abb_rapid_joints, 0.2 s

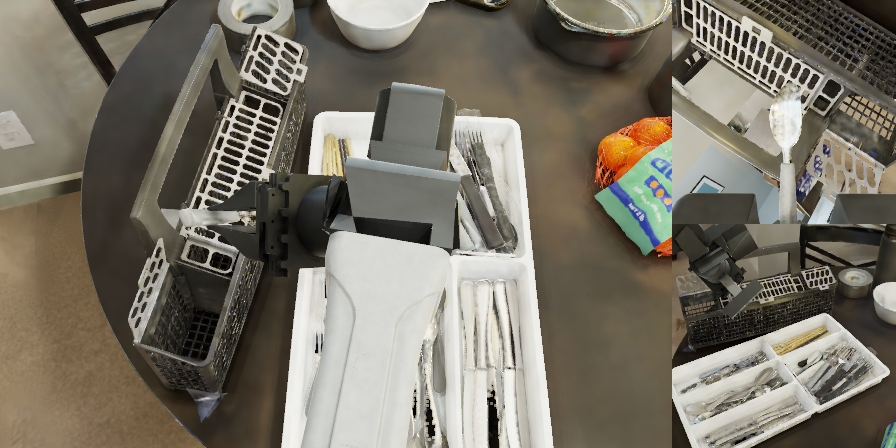R joints -2 107 105 -64 -46 79, 405 141 282, 30 71 -63, -84 -11 -53, 11. Camera 146 -12 759, 49 10 -87, 17 -99 -1
MoveAbsJ [-1.6,107.0,104.7,-63.7,-46.2,78.5], vmax, fine, tool0;
g_MoveTo 10.9;

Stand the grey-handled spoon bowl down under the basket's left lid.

MoveAbsJ [-0.7,102.4,95.2,-64.8,-56.1,101.2], vmax, fine, tool0;
g_MoveTo 0.0;
